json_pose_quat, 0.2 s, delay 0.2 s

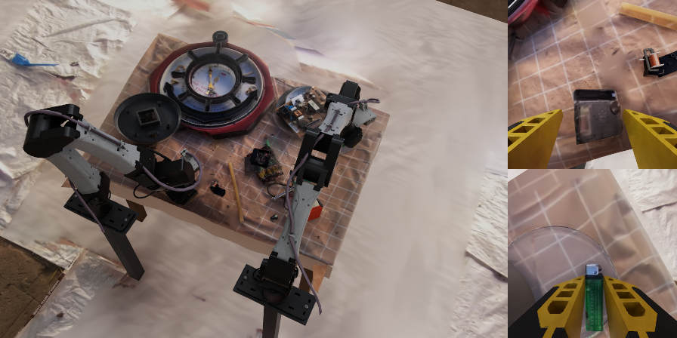R 566 -278 16, 33 -20 -92, -49 -87 2, 21. L 182 116 25, 54 -1 -84, -32 -93 -19, 79. Camera -401 -417 1281, 48 24 -84, 45 -90 0
{"right": {"position": [0.566, -0.278, 0.016], "rotation": [0.057, 0.950, -0.244, 0.187], "gripper": 0.021}, "left": {"position": [0.182, 0.116, 0.025], "rotation": [0.048, -0.941, 0.187, -0.277], "gripper": 0.079}}

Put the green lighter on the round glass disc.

{"right": {"position": [0.570, -0.276, 0.017], "rotation": [0.059, 0.949, -0.247, 0.189], "gripper": 0.000}, "left": {"position": [0.186, 0.107, 0.024], "rotation": [0.050, -0.942, 0.192, -0.269], "gripper": 0.078}}
